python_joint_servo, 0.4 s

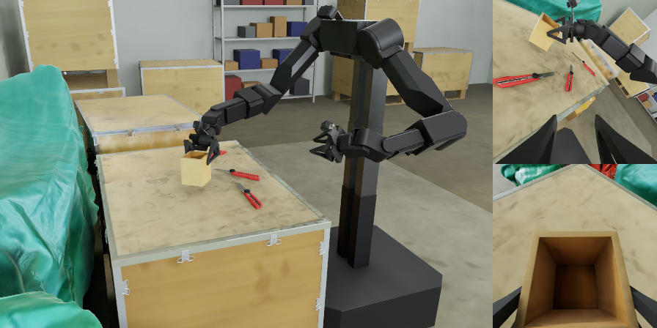R joints -45 0 35 -43 -19 29 30, 724 50 114, 49 62 -62, 79 -62 1, 79. L joints -22 -38 16 97 93 -42 -55, 397 303 209, 51 -82 -26, -54 -54 64, 40. Torso joints 51. Base. Camera 1047 1471 628, -32 -88 -34, -94 34 0
right.servo_j([-0.785, 0.000, 0.604, -0.744, -0.340, 0.504, 0.522])
right.gripper.move(0.079)
left.servo_j([-0.383, -0.672, 0.281, 1.701, 1.616, -0.737, -0.965])
left.gripper.move(0.040)
torso.move(0.051)
base.move(0.000, 0.000, 0.000)

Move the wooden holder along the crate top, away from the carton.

right.servo_j([-0.785, -0.090, 0.636, -0.725, -0.312, 0.469, 0.517])
right.gripper.move(0.060)
